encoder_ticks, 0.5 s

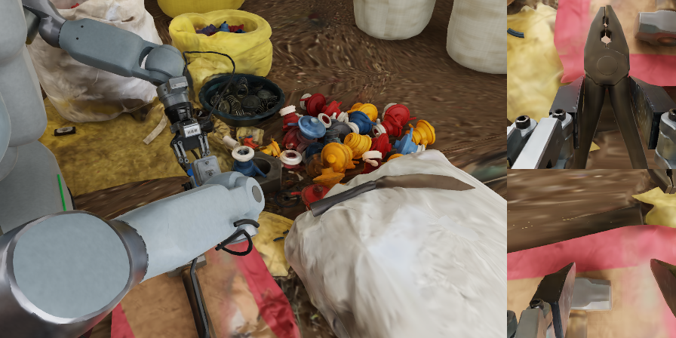R joints -50 32 -24 97 11 -7 -44, 287 -126 157, 1 64 -77, 100 -4 -2, 56. L joints 51 -55 12 -88 2 10 54, 341 7 153, 0 -71 -71, -100 0 0, 32. Camera 116 -747 836, 33 69 -64, 90 -44 -1
1482,2416,1772,3151,2176,1969,1548,56,2631,1424,2190,1052,2074,2165,2667,32

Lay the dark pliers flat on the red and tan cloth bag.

1558,2496,1777,3081,2190,1998,1482,56,2631,1424,2190,1052,2074,2165,2667,0
